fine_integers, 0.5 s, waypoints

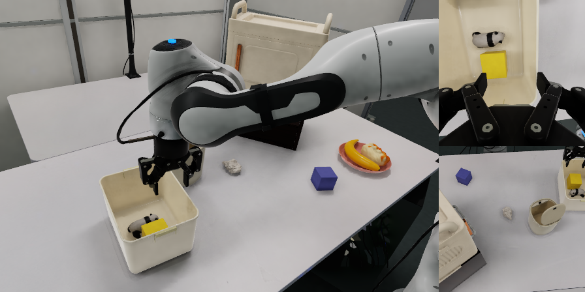R 481 401 179, 4 -1 -100, -11 -99 0, 72. Camera -14 634 674, 67 -49 -56, -54 -84 9
48052,40106,17914,31317,-1664,595,7239

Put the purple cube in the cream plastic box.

46498,19206,15988,31175,-3598,28,7959
